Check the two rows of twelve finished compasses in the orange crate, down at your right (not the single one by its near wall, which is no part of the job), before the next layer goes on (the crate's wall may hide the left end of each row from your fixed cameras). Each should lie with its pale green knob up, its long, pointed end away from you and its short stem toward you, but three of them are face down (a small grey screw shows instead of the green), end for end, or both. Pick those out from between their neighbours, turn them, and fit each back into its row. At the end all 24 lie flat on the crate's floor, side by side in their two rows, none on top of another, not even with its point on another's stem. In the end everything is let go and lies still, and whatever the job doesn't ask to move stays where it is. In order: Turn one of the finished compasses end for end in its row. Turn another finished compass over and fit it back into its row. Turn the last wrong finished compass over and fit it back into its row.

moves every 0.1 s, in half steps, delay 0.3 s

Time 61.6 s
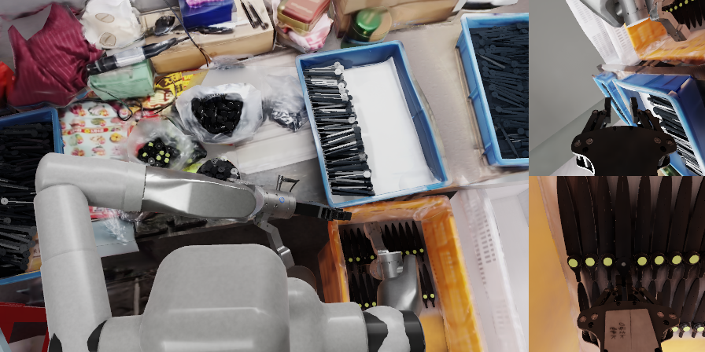C572 R584857291498599514599501513006e573746216 L549750306588547499457580542027e415693306

R531380478508478517494
R538370480513472516494
R535368480515468516494
R525372493524458511494
R518376506531450506494
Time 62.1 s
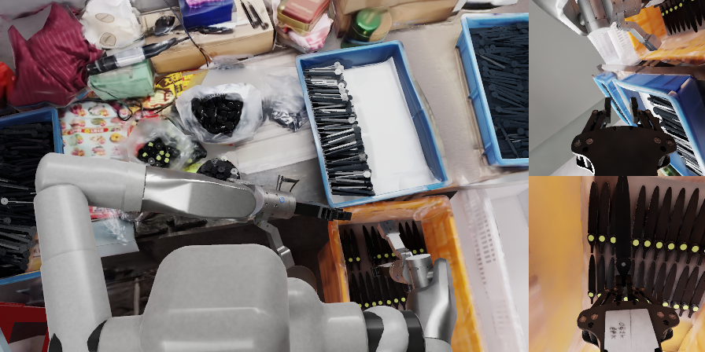C572 R588831288479596520594514530006e585733206 L549750306588547499457580542027e415693306

R503380526540442502494
R494380543550436498494
R481378553554434497494
R479376560556432496494
R478386559549440497494
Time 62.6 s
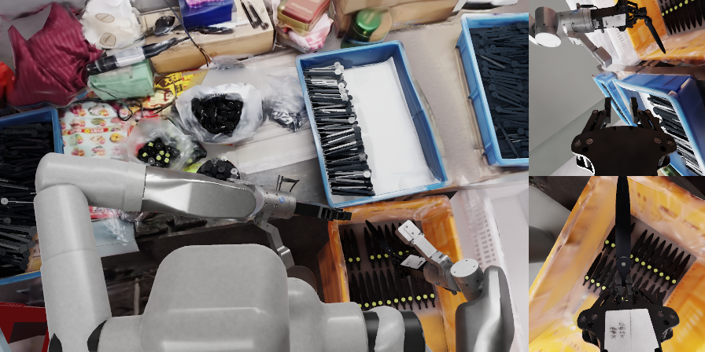C572 R589799293459584535568502574006e596715199 L549750306588547499457580542027e415693306

R478398556543448496494
R483426542532464498494e535472528
R490450529520478497494e533464522
R496482508507488497494
R500494503
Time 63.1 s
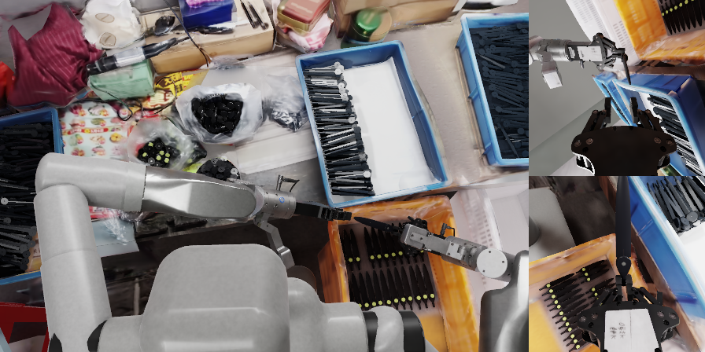C572 R582772306440568543526466590006e601711202 L549750306588547499457580542027e415693306

hold
hold
hold
hold
L509504498
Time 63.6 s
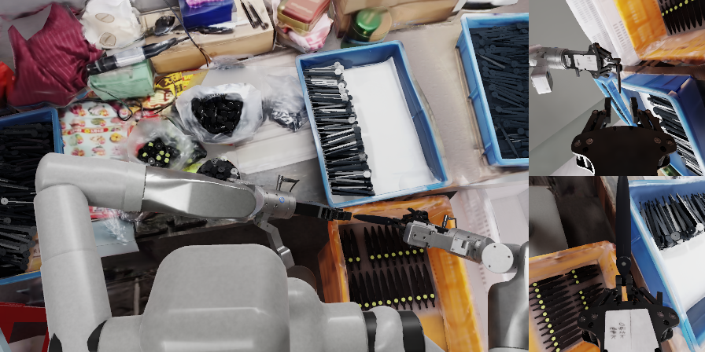C572 R582769307439567542520462590006e605708204 L549750306588547499457580542027e417694306

L516510497
L532518495
L543526496
L546528494500502500491
L545528495500502500491
L535520495499500498493
L523512494e517528496
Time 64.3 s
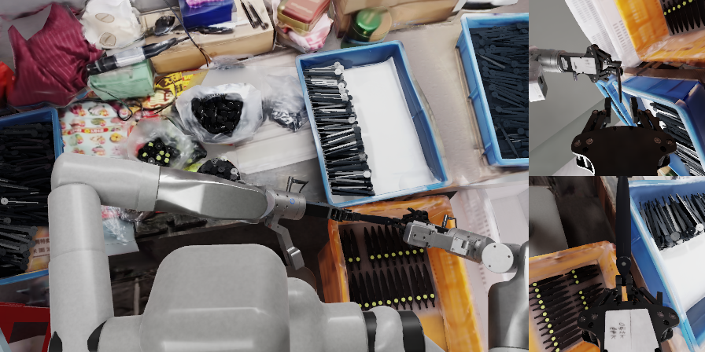C572 R582769307439567542520462590006e605707204 L557754307588548499457580543025e422697307

L512508496500500500481e506524495
L506502498500500500481
L503500497500502500491
hold
hold
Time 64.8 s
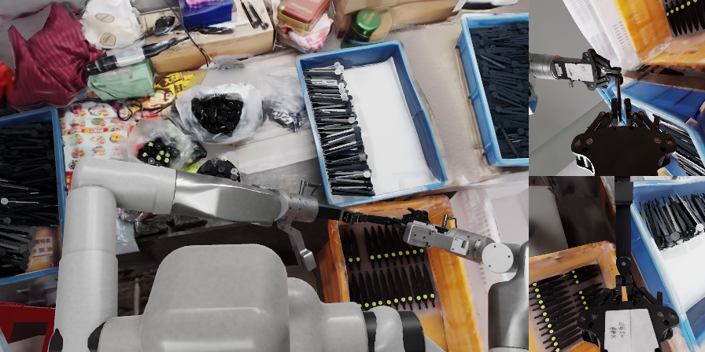C572 R582769307439567542520462590006e605707204 L562757306588547499457580543005e428701307

hold
hold
R498500501500500500522
R498500501500500500522
R498500501499502498518 L500500497489494499496
R500500500499504496500e509476498 L500500500479488499496
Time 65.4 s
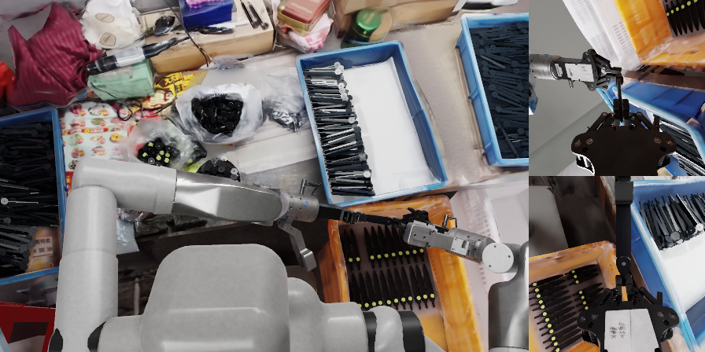C572 R582769307439567542520462590009e605707204 L562757306588547499458580543005e428702307

R500500500498504494500e509472498 L500500503456476499496
R499504496495502494500 L500498503437466502496
L500498503422456501496e482578465
L501496504410450500496e485590456
L502498499403448498496
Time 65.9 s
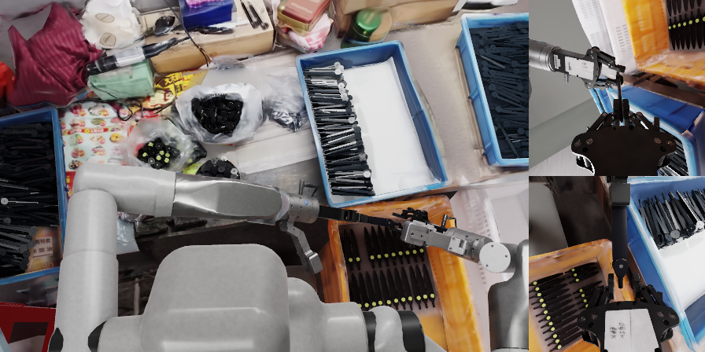C572 R582770307442570542521463590027e606704204 L562758306588548498453588510005e427708304

L500496500406450498496
L500498500408450500496
Re506488501 L502496499406450501496
Re506486501 L503496495406450498496e525580429
L503494497406450498496e533584417
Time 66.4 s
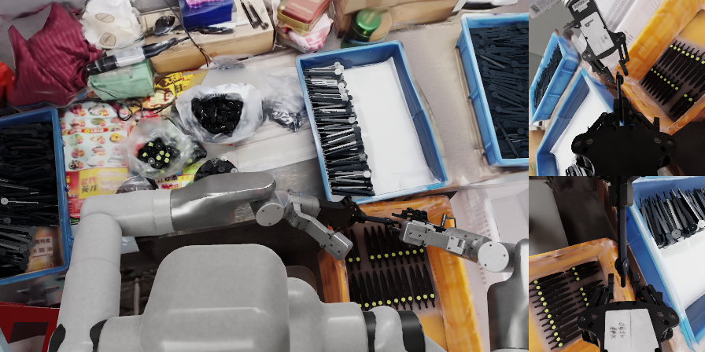C572 R582770307443570542521463590027e606704204 L562758307588548499468557424005e426727293

L503494495403450498496
L504492499405448497496
L503496500403448498496
L503498497403448498496
L504494499413454498496e594526396
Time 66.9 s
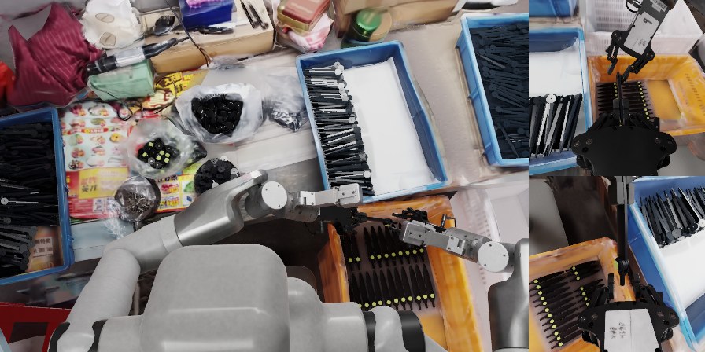C572 R582770307443571542521463591027e607702204 L562758306588548499511477403005e436743275

L505494496422460496496e550508447
L500500503446470500496
L498504501460478501496
L498504501483492501496e494500505
Le492500506
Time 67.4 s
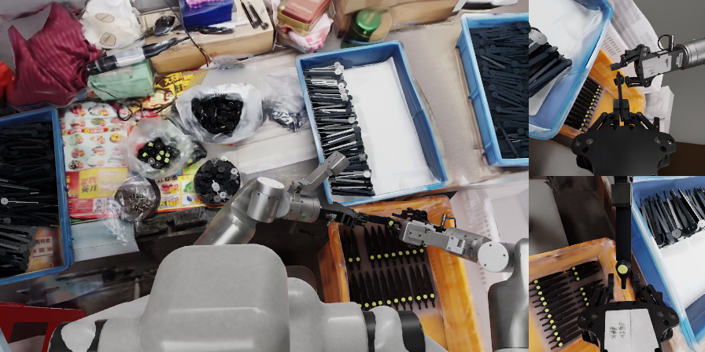C572 R582770307443570542521463590027e607702204 L563757306588547499540423450005e451751256

hold
hold
hold
R502502499500500500487
R503502500500500500487
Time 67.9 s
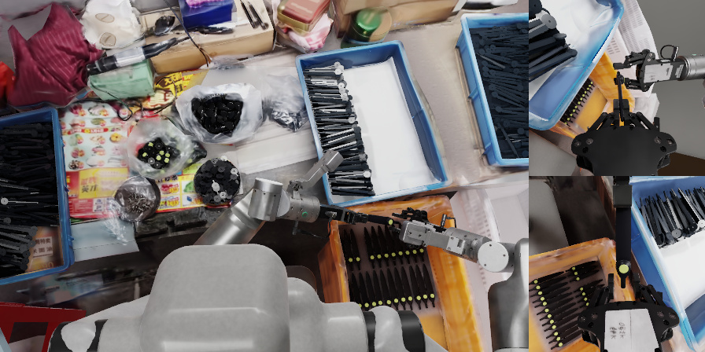C572 R582770307443570542521463590027e607702204 L563758306588547499542420457005e451751256

R503504500500500500490
R503504500
R503502500500500500485
R503502500500500500486
R501502502500500500493
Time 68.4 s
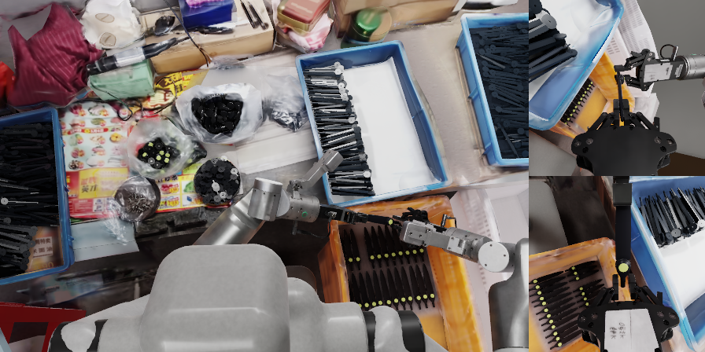C572 R582770307443570542521463590014e607702204 L563758306588547499542420457005e451751256

R501500502500500500494
R501500502500500500494
hold
L499498498500500500524
L499498498500500500524
L493496501500500500519e471500521
L486492501500498500505e460498527
R504502499 L465488505
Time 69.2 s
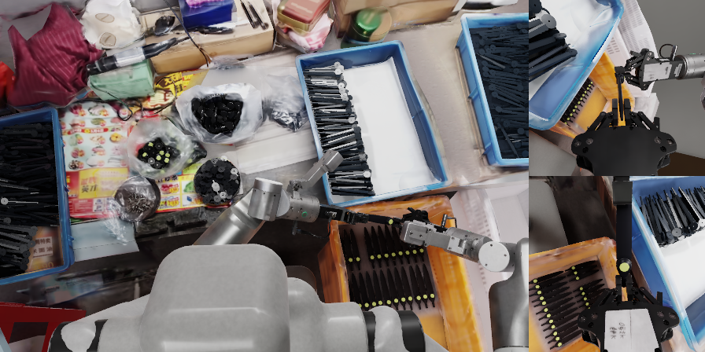C572 R583770307443570542521463590006e607702204 L563757306588547498542420457023e450751256

R510506500 L457476501
R519528492495504497494 L451472503e451498516
R526546487491510495494 L451474503e439494526
R528580475481518492494 L459484507
R531606465473524488494 L475486504
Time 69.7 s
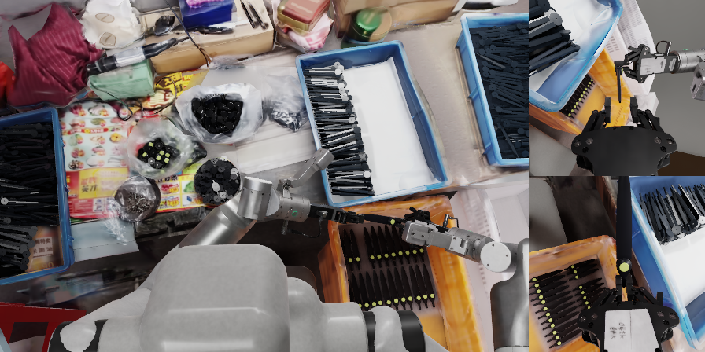C572 R585772307444571542521463591006e607702205 L555753306589546498541419459027e442751259

R526624456467530485494 L488492502e466488528
R522632454466532483494 L494498502e461484534
R515634452465532485494 L497502503
R515632455465534485494
R510630458465536485494 Le476486524
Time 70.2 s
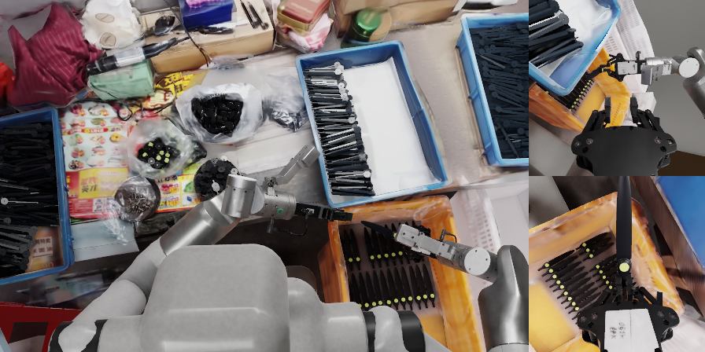C572 R594799299463586535540481589006e608705208 L549750306588547499542420458027e433750264

R506626462466536486494 Le471482531
R488614479473548491494e455596521 L496504501
R473606488479562493494e429610508
R445594505489574499494
R433584518496582501494 Le481486521
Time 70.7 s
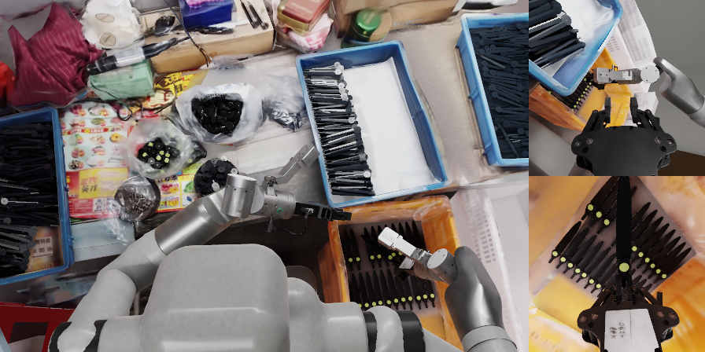C572 R598832288486598515569499572006e604718215 L549750306588547499542420457027e428747269

R433570523500568503494 Le479486522
R445560521500554503494 L497502503
R470540517501532502494
R479526509503514503494
R495512504
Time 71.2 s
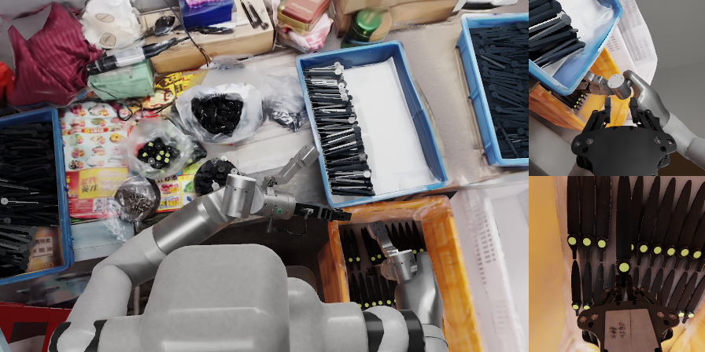C572 R587852290498599514598499519006e583741215 L549750306588547499542420457027e426746271

R497504500
hold
hold
hold
hold
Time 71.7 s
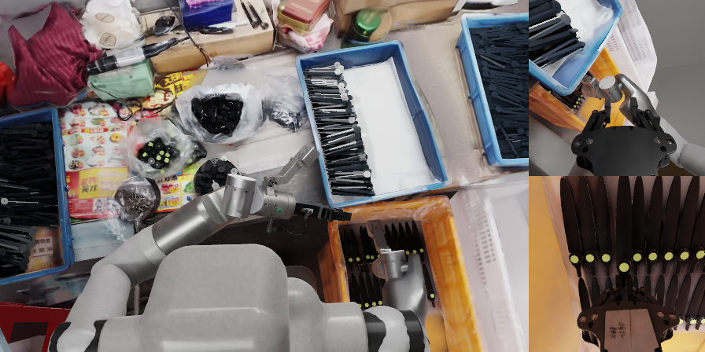C572 R585855291498599515599500513006e576745217 L549750306588547499542420458027e426745272

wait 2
R497506500
R497510500
R499520498
R498526501
R498526501
R498524501
R498516501
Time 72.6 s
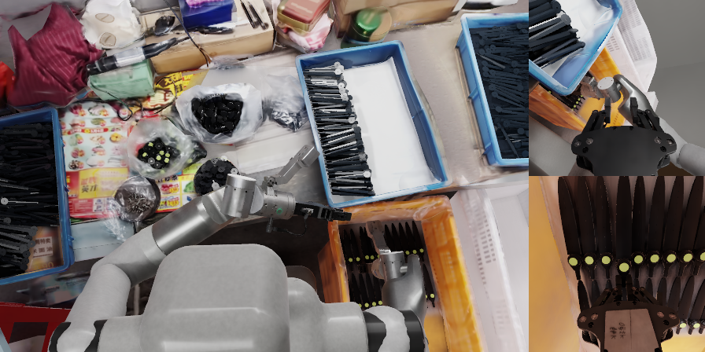C572 R585858291497599515599501513006e575746218 L549750306588547499542420458027e426745272

R500510500
R500504503499498498514
R498504501499498498505
hold
hold
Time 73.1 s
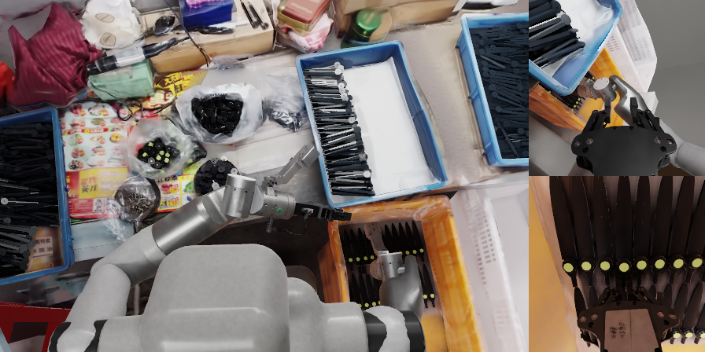C572 R585862291498599515599501513008e575747221 L549750306588547499542420458027e426745272

hold
hold
R500494500
R500488500
R503474495
R508464491
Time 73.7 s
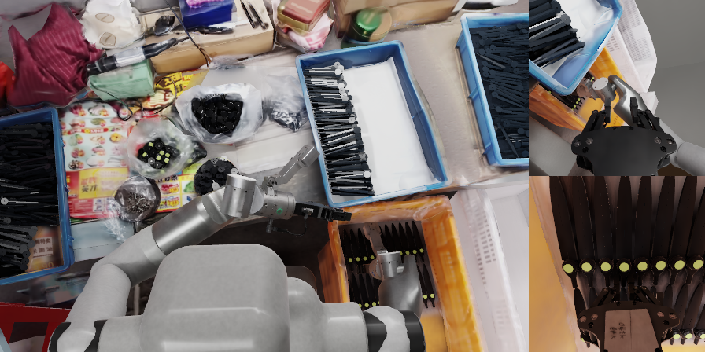C572 R584862291498599515599500513011e575747220 L549750306588547499542420458027e426745272

R516446475501502502528
R522432460503500500528
R534420434504500499520
R537412419506500501505
R541420416504500499500
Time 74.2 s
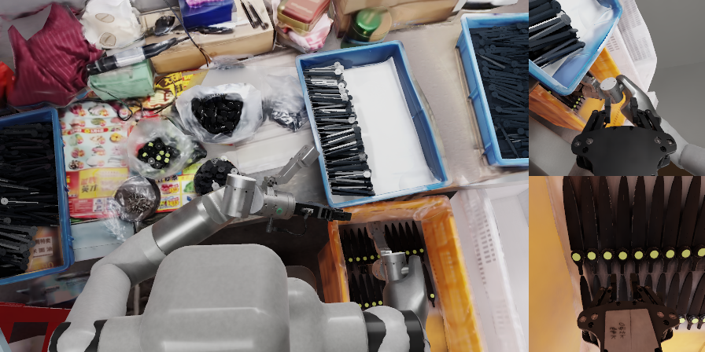C572 R586851288497599516599501513035e577741212 L549750306588547499542420458027e426745272

R535428426504500499500
R524450447
R518468462
R506484482
R502494493
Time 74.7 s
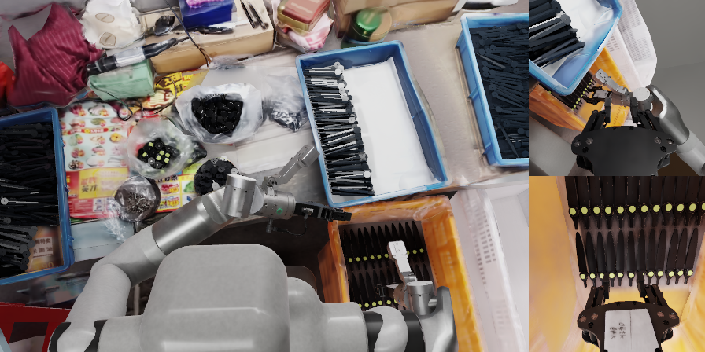C572 R594833272497598521599500513039e580727194 L549750306588547499542420458027e426745272

hold
hold
hold
hold
hold
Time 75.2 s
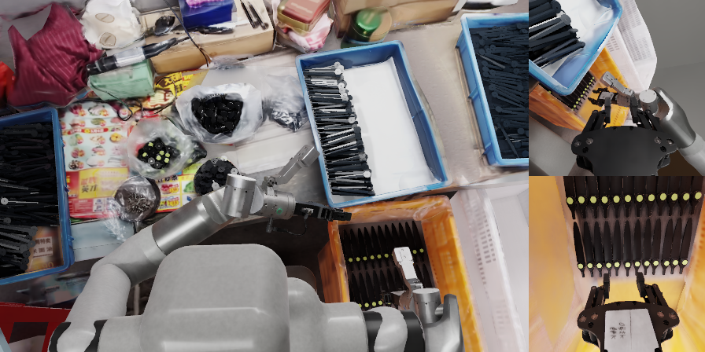C572 R594831270497598521599500513039e580724191 L549750306588547499542420458027e426745272

hold
hold
hold
hold
hold
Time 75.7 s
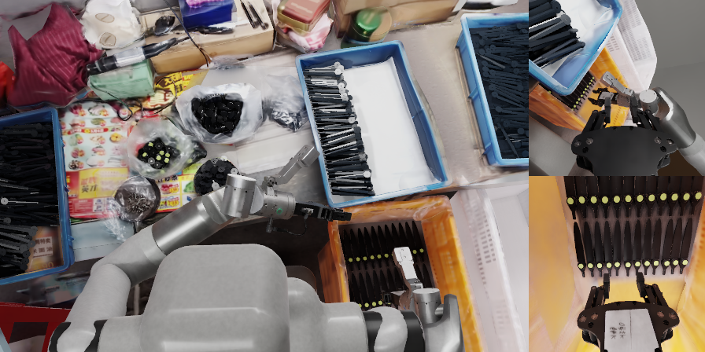C572 R594831270497598521599500513039e580724191 L549750306588547499542420458027e426745272

hold
hold
hold
hold
hold
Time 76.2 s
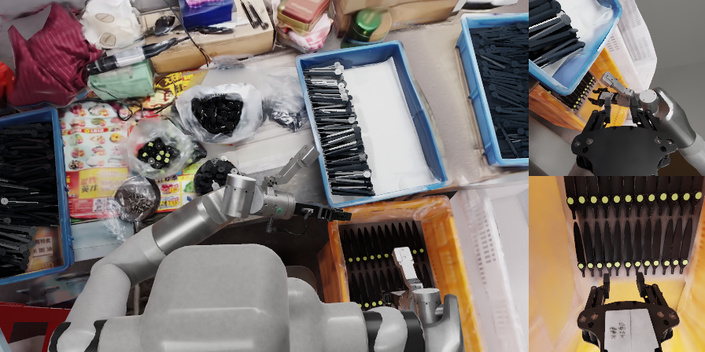C572 R594831270497598521599500513039e580724191 L549750306588547499542420458027e426745272

done
